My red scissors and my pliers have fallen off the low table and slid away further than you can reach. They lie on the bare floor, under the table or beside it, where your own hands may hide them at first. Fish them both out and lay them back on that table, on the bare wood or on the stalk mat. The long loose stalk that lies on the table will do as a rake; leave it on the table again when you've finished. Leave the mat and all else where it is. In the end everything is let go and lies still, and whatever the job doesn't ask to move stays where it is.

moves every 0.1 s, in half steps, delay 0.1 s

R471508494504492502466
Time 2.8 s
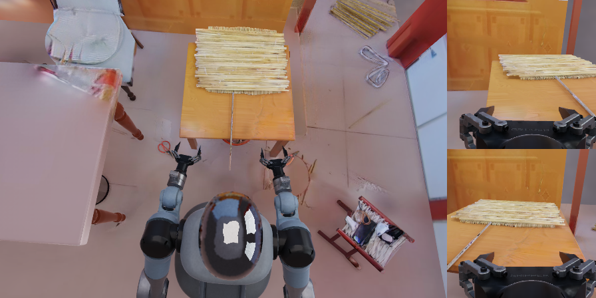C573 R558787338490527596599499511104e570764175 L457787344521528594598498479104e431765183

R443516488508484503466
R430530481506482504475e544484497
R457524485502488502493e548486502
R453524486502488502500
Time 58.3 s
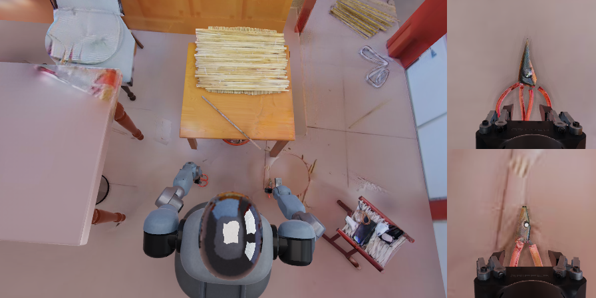C573 R582926301499598521600500504066e591776235 L460926319515599498509500600038e438780265

R500500500500500500460 L498498498500500500469
R500500500500500500460 L500500496500500500483
R500500500500500500460 L500500498500500500483
R500500500500500500460 L500500500500500500483
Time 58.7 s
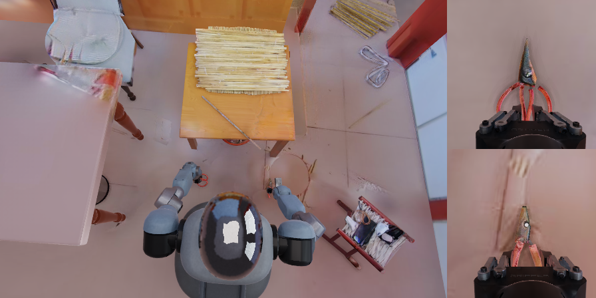C573 R582926301499598521600500504043e591776235 L460926319515599499509500600018e437780265

R500488500 L500488500
R500476500 L500476500
R498454500 L500454500
R492436501 L500436502
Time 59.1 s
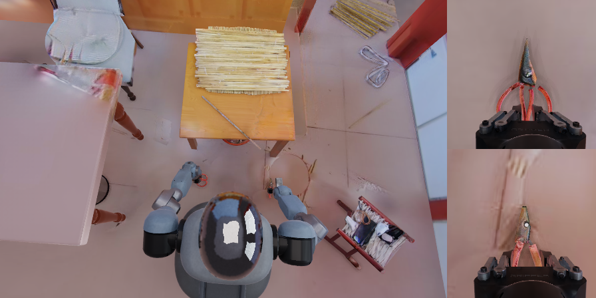C573 R584922300500598521600499504043e595775232 L459923318514599498509501600018e433781260

R486416497 L496416504
R479404494 L494404504
R480438500 L500440506
R484478505e516488499 L507478508
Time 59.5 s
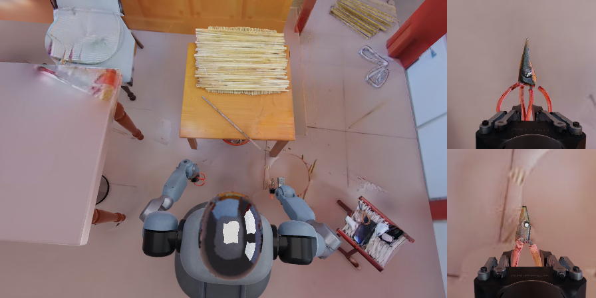C573 R583907298500598521600499504043e604769223 L456908318514599498509501600018e422780250

R492496503e509496507 L506498500
hold
R498498504
hold
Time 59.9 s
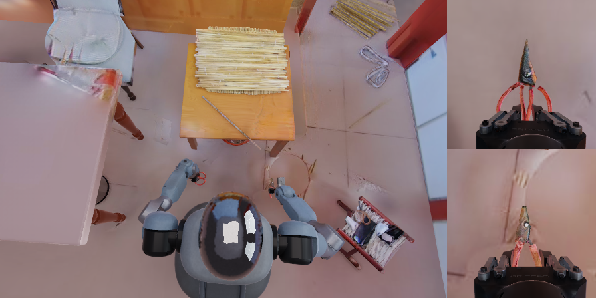C573 R582906298499598521600500504043e606767222 L457906318515599499509500600018e420780249

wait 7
R487454509502504500490 L517456507496502502490
R475408516504508500490 L531414514494504504490
R462386525506508504490 L545388533502508502490
R460384523506506504490e539464481 L543388531502510502490
R466384521506504502490e542460493 L536388527504510502490
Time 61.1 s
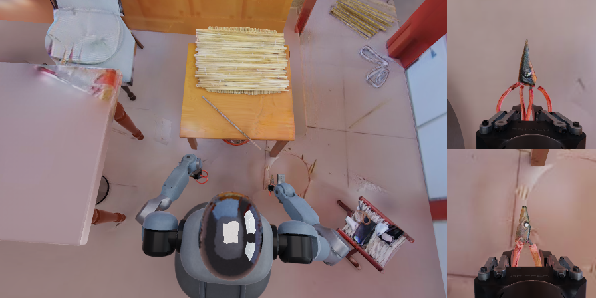C573 R578888301501597523600500498043e609764217 L462890319512599494511505599018e418779250

R468384523508502499490 L536386527506510500490
R466384523506502500490 L534386523506508500490
R470384522506502500490e531468506 L534386523508508499490
R476382528506500500490e538464519 L532386524510510497490
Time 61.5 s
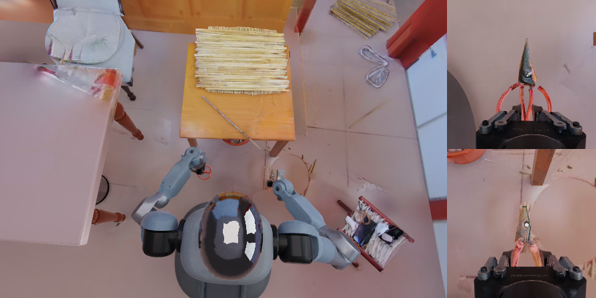C573 R573865305503597526600498494043e616757215 L469868322511599494516504599018e413777252

R480384530506498500490 L528386522510510495490
R479384536506498500490 L524384522512508495490e451464542
R483382535506498498490e527472534 L522384524512508495490e431442564
R487382543506496498490e534462551 L514384529514508499490
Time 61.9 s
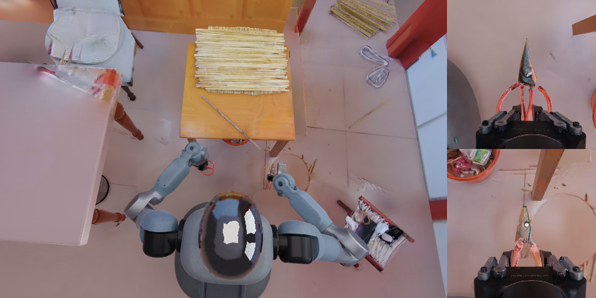C573 R570842310504596528600497494043e621752219 L474846324514599498521499598018e406771257

R492386547506496498490 L516384531514508497490
R494390555 L517386535514508495490
R497390558e524464574 L509388543516506497490
R504396574504502496490e517466587 L504394554516502497490
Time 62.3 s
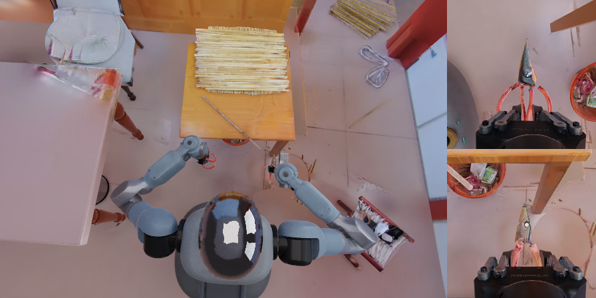C573 R568820318504596529600497495043e626746231 L477823330517598506525490596018e396759270

R504404582502504496490 L501400562514500497490
R504422596500508500490 L494414579510498497490e487438559
R506434606500514502490e507428618 L491426593508494497490
R512458597498516500490e502432604 L483452592506490502490
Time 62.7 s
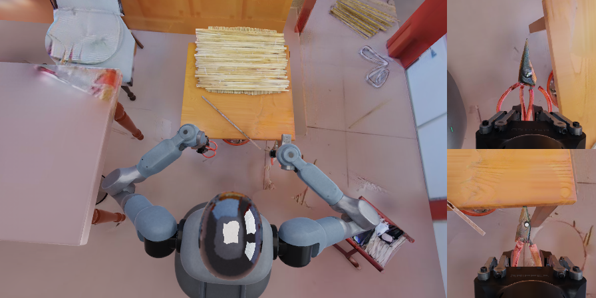C573 R568804331506596528600497492043e628740247 L478807340520597511524484596018e392748280

R515474589498516498490 L488472577502492502490
R506486578496516500490 L489482569498492502490
R504490554498512502490 L490486549500494502490
R506496554500514502490 L488492553498494502490
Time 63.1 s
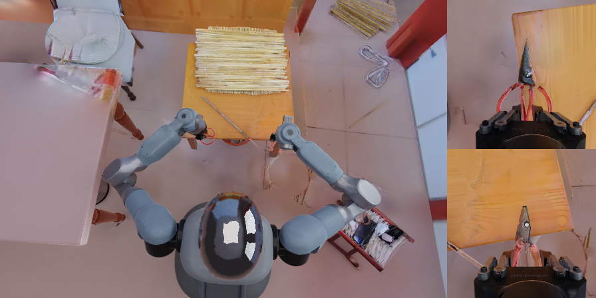C573 R569797349508596525598497480043e626730267 L475799358519597514518482597018e395741290

R499504564496518504490e476482556 L489500561496492502490
R498504576496520504490e469476567 L486498575496488504490
R506500556498514500490 L488498551498492504490
R504512550498512500490 L492508549496494502490
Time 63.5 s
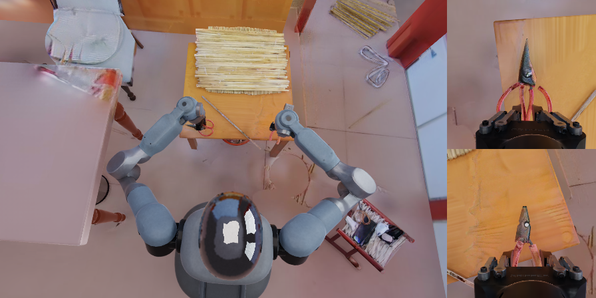C573 R568797360508597523595499470043e622727276 L474799368517598513513485598018e399738296

R501524560496514502490 L492522557492494503490
R501526564496514504490e470478549 L493524561490494503490
R506520546498510502490e483464537 L490516547494494502490
R513520533500506498490 L493518533496496502490
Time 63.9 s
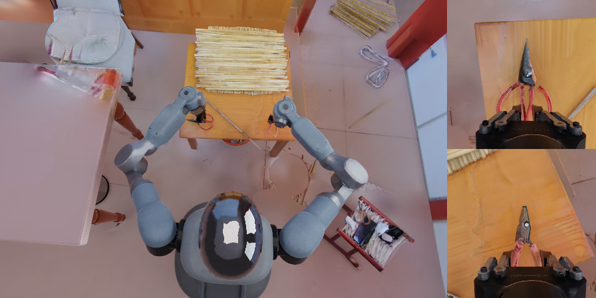C573 R568802372508598520592501461043e616726285 L473803379515599508509491599018e407737303

R502526524 L496524522
R501528518 L497522518496500502490
R501524516e493474517 L497518514
R501520512e495466518 L499514512
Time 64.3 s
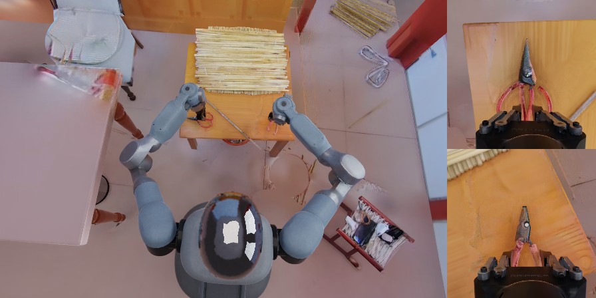C573 R568806377508598520591501460043e613724288 L473807383514599505509494599018e411737305

R507508513 L497508510498500500490
R503510508 L496510506e514510501
R498514504 L498510506e510514497
R498516500e499484508 L502514500
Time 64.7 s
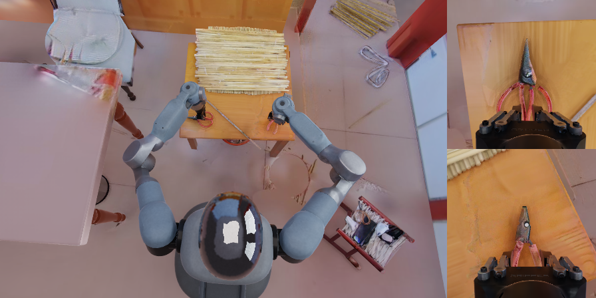C573 R569809378508598520591500459043e613720290 L472809384514599504509495599018e414737306

R498518500e499480508 L498514500
R504506504 L498508502
R502502504
R498500504
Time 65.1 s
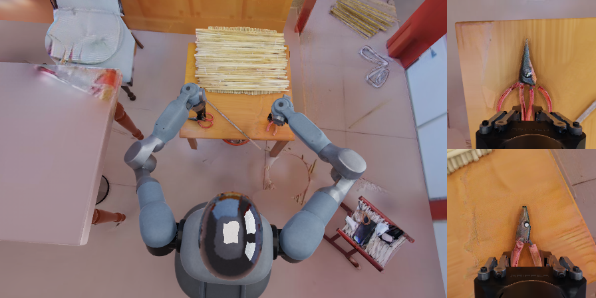C573 R569811378508598519591500460043e613718291 L473811384514599504508495600018e414739306

hold
hold
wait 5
R500500500500500500522 L500500500500500500522
R500500500500500500522 L500500500500500500522
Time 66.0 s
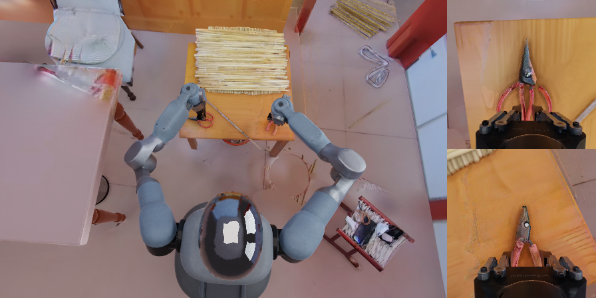C573 R569811378508598519591500459044e612718291 L473811384514599504509495600019e414739306

R500500500500500500519 L500500500500500500518
R500500498500500500506 L500500500500500500505
hold
hold
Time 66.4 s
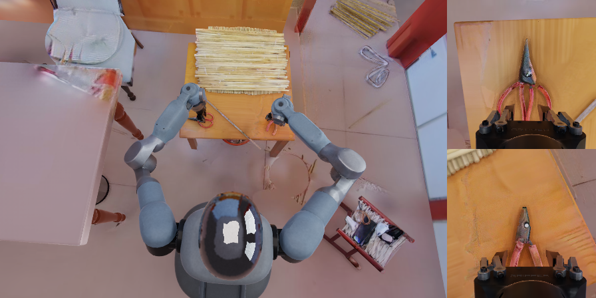C573 R569811378508598520591500460064e613718291 L473811384514599504509495600038e414739306

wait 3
R502482500 L500482500
R502464500 L500462500
R497436492508500499500 L499434492510500499500
R496422478516500499500 L496422480516500499500
R493422456524498498500 L500422454524502496500
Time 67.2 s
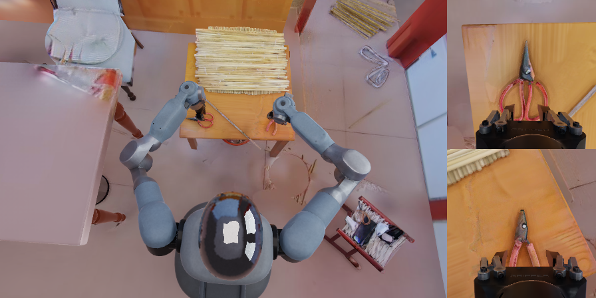C573 R569802377509597523591501458064e616715288 L472803383514599508507491599038e409736304

R487428439528496498500e561466433 L501426440530504496500
R482436425530494498500e556468427 L502434424532504495500
R482438423532494495500 L506438419532504495500
R482468447516496499500 L508464447518504497500e464516453
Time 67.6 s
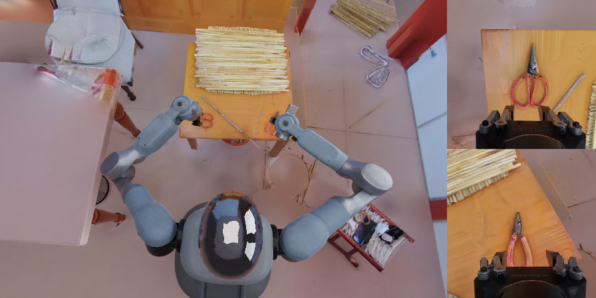C573 R570787367512589544591508459064e627709276 L471788373517594528506470595038e394735294

R484494475 L508490477504504500500e495516484
R498502496 L506502494
L502502496
hold
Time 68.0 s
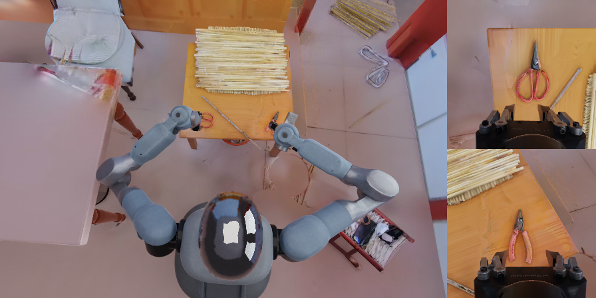C573 R568784362511587548592509461064e630708271 L471785368518593533508465594038e390736289

hold
hold
hold
hold
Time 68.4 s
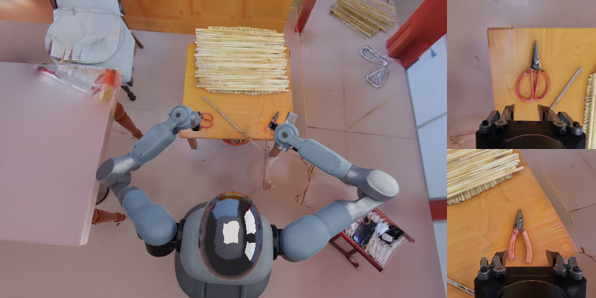C573 R568785362511587547592509461064e630708271 L472785368518593533508466594038e390737289

hold
hold
hold
hold
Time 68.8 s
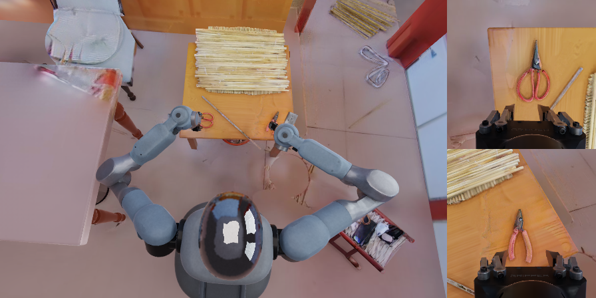C573 R568785362511587547592509461064e630708271 L472785368518593533508466594038e390737289

hold
hold
hold
hold
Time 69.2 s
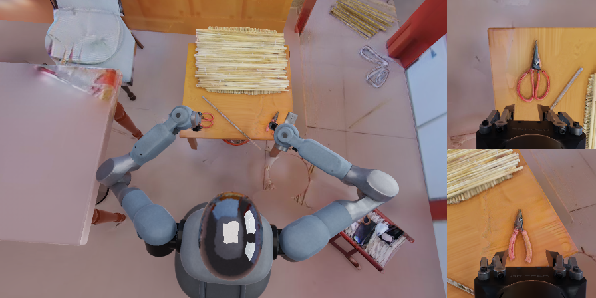C573 R568785362511587547592509461064e630708271 L472785368518593533508466594038e390737289

done
